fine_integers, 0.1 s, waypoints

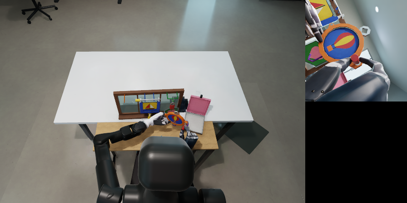R 393 -139 236, 91 27 31, -17 -44 88, 12, tips 1 93 166, 1 130 179, -12 97 120, -32 101 120, -51 103 118. L 462 -70 179, -35 -94 1, 93 -35 -8, 12, tips -13 114 154, -13 154 160, 5 116 106, 20 117 104, 41 119 104. Camera -81 41 1200, 56 1 -83, 3 -100 1
39311,-13858,23550,11215,10221,18812,1213,95,9324,16649,132,13034,17933,-1199,9666,12011,-3215,10082,11971,-5059,10312,11844,46215,-6986,17921,14291,10781,-15314,1241,-1271,11383,15395,-1309,15368,15996,479,11586,10645,2016,11661,10363,4112,11918,10438

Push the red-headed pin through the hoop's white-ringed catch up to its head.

40053,-14227,23635,10992,10228,18775,0,96,9318,16651,132,13033,17933,-1199,9666,12011,-3215,10082,11971,-5059,10312,11844,46212,-6990,17906,14358,10771,-15358,0,-1299,11277,15441,-1306,15331,15988,473,11590,10625,2016,11661,10363,4112,11918,10438
